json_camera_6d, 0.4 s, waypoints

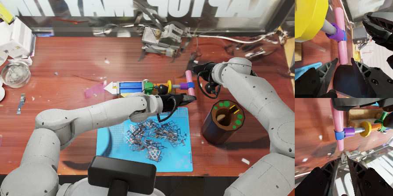R 201 -112 1131, -37 -15 92, -91 -14 -39, 23. L 186 8 1146, 88 -10 46, 40 -35 -85, 43. Camera 1121, 0 -42 -91
{"right": {"position": [0.201, -0.112, 1.131], "rotation": [-0.186, 0.979, 0.084, -0.910, -0.140, -0.391], "gripper": 0.023}, "left": {"position": [0.186, 0.008, 1.146], "rotation": [-0.245, -0.932, 0.268, 0.404, -0.349, -0.846], "gripper": 0.043}}

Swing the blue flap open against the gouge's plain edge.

{"right": {"position": [0.203, -0.112, 1.127], "rotation": [-0.186, 0.979, 0.082, -0.910, -0.141, -0.390], "gripper": 0.022}, "left": {"position": [0.146, 0.012, 1.125], "rotation": [-0.244, -0.932, 0.268, 0.404, -0.349, -0.846], "gripper": 0.044}}
